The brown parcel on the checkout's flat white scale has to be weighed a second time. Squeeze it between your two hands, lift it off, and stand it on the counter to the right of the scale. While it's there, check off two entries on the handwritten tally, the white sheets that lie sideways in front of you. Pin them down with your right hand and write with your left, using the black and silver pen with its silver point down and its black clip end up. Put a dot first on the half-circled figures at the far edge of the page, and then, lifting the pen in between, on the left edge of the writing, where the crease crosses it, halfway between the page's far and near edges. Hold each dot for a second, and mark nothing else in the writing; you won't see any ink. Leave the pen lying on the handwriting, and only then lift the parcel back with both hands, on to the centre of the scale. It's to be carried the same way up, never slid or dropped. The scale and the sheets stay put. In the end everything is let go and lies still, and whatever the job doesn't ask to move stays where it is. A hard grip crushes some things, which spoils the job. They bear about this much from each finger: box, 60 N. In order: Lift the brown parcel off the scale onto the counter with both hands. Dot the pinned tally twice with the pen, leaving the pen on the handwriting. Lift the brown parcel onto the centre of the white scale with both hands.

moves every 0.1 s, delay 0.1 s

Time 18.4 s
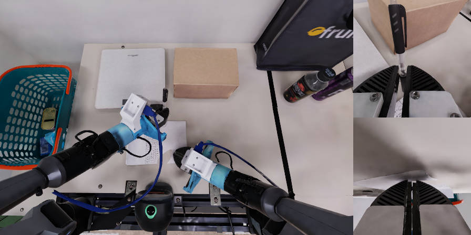C574 R497642259430561538452500412000 L489627294560554559577482439011

L503497502
L502498501
L502499501
L501499500
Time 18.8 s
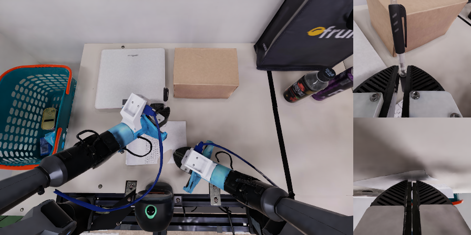C574 R497642259430561538452500413000 L489626295560553560577481439011

hold
hold
hold
hold
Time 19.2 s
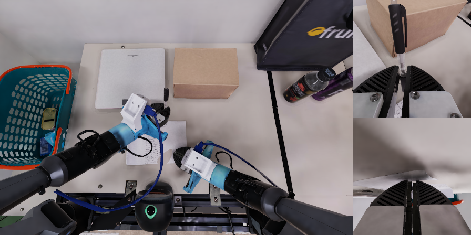C574 R497642259430561538452500413000 L490626295561553560577481439011

L499505498499500501490
L499510495498500501490
L498512495497501501490
L497512494497500502490
L496512494497500502490
L495512494497500502490
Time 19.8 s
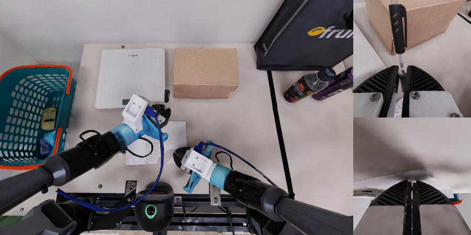C574 R497642259430561538452500413000 L490628294560554559577481439011

L495513494497500502490
L495512494497500502490
L495512494497500502490
L495511494497500502490
